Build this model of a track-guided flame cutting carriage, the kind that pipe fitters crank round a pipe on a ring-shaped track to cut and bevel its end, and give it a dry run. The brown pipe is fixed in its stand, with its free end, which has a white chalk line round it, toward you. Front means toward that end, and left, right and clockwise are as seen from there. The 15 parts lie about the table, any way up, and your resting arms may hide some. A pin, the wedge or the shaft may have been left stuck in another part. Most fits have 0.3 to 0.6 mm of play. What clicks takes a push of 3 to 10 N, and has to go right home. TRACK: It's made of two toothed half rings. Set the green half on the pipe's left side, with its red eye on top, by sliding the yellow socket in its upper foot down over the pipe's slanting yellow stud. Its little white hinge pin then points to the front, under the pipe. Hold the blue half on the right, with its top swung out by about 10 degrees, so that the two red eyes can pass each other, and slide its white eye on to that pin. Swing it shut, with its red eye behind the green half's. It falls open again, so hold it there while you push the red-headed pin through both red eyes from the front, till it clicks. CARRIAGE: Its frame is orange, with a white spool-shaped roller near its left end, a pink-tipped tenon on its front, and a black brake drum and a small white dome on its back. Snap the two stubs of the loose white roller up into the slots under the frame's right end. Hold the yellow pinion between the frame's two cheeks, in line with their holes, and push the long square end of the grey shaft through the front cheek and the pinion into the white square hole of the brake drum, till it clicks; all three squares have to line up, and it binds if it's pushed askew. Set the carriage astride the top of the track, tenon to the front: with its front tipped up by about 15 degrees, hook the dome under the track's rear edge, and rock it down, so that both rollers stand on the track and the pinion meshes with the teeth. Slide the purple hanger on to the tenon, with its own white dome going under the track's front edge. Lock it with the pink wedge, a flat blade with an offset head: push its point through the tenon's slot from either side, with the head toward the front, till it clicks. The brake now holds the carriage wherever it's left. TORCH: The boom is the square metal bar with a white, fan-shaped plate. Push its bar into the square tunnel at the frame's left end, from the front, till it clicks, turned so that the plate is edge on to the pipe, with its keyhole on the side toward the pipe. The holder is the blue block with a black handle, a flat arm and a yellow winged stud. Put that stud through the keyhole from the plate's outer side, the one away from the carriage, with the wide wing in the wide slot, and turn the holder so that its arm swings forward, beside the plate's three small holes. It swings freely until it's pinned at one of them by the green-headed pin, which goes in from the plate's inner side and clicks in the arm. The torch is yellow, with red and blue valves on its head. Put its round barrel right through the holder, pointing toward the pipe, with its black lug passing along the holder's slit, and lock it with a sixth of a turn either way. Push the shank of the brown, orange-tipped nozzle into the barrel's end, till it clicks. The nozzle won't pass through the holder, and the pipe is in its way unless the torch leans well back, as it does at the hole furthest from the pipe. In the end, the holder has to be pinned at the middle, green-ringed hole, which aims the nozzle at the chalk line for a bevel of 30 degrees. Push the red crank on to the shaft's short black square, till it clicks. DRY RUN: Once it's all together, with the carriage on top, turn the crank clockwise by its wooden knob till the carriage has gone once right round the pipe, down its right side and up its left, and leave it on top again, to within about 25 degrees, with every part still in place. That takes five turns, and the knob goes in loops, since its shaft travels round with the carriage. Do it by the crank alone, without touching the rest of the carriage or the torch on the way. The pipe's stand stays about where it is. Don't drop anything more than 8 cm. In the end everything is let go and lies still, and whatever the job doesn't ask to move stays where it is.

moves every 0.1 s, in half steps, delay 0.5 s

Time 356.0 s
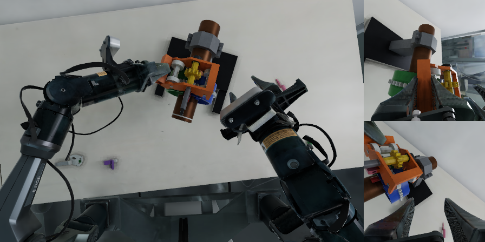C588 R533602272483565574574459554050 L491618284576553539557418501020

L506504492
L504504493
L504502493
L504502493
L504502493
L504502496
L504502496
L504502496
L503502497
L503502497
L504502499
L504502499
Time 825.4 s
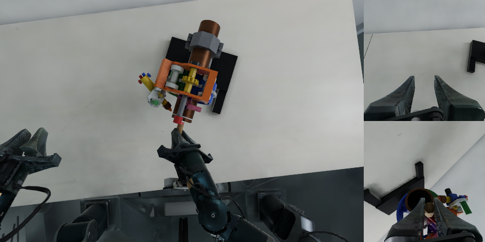C588 R494628246465563569427435521015 L417606247493566575600502508034

R492492506
R484494507
R477494508
R475492508
R473486510
R473482510
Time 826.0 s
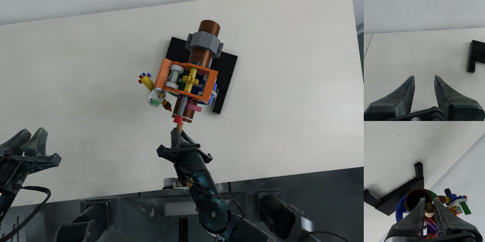C588 R493627246464563569427435522015 L417606247493566575600502508034

R476476510
R476472510
R480466508
R482460507506498500490
R486454506506498500490
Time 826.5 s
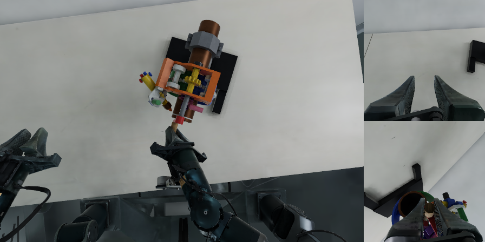C588 R489627247465564569428435524015 L417606247493566575600502508034

R490448504506496500490
R496444501507496499490
R501440501507496499490
R508436497507496501490
R513432496507496501490
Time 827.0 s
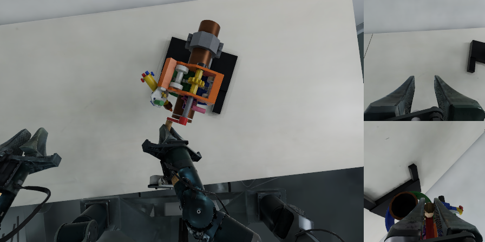C588 R486624248466565568428436525015 L417606247493566575600502508034

R520434494507496501490
R525438492507498501490
R533442490507498501490
R537446489507498501490
R544454487
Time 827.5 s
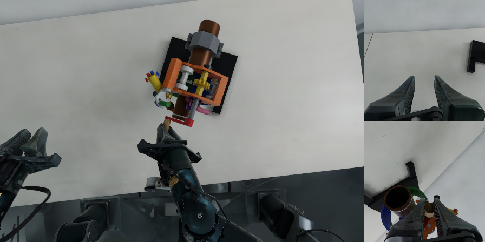C588 R486617249466565568427436525015 L417606247493566575600502508034

R547460485
R550468485506498497490
R552474485506498497490
R557482483
R559486483
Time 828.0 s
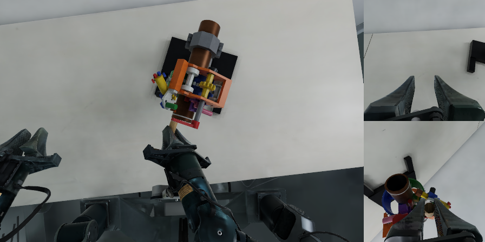C588 R491608247465564569428435524015 L417606247493566575600502508034

R559494483504498496490
R558502485503498494490
R558508485501498493490
R559514486501500490490
R555524487500500486490
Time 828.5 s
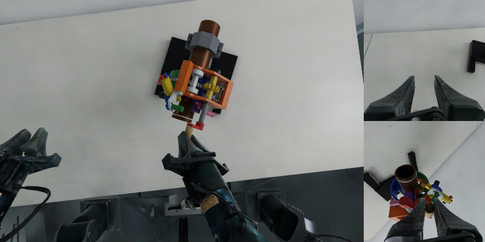C588 R500604244465563569428434523015 L417606247493566575600502508034

R555530487499500484490
R555538487496500479490
R554546489494502475490
R550552490493502470490
R550560490493504467490
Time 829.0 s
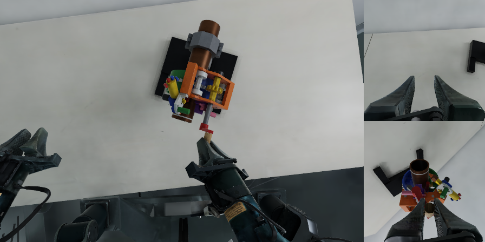C588 R510606241465564568426437522015 L417606247493566575600502508034

R545566492492504466490
R541570493490502465490
R531570497492502466490
R524568499494502469490
R516564501494500475490
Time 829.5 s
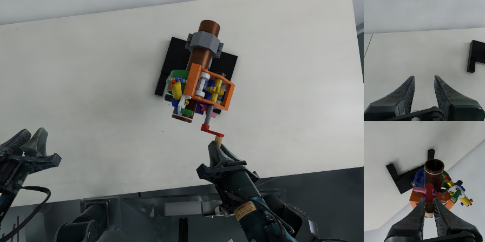C588 R516610238470568567421443522015 L417606247493566575600502508034

R506556503497500480490
R497546506499498484490
R492536508501498490490
R489530508503498494490
R486528508
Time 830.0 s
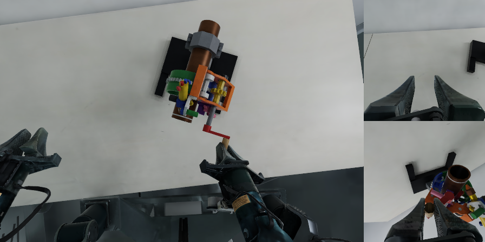C588 R523622236486577562412462527015 L417606247493566575600502508034

R483526508504498499490
R482522510
R480520511
R477518511
R482510510504496501490
